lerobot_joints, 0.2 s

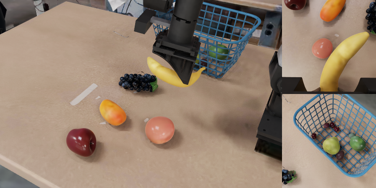R joints 15 84 59 -56 -6 1, 222 77 186, 13 14 -98, 25 -96 -11, 30. Camera 20 642 605, 40 -67 -63, -86 -50 -1
{"j1.pos": 14.7, "j2.pos": 83.6, "j3.pos": 59.1, "j4.pos": -56.2, "j5.pos": -5.8, "j6.pos": 1.3, "grip.pos": 41}

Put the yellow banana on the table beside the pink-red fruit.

{"j1.pos": 20.6, "j2.pos": 85.7, "j3.pos": 58.0, "j4.pos": -50.7, "j5.pos": -4.4, "j6.pos": 9.6, "grip.pos": 0}
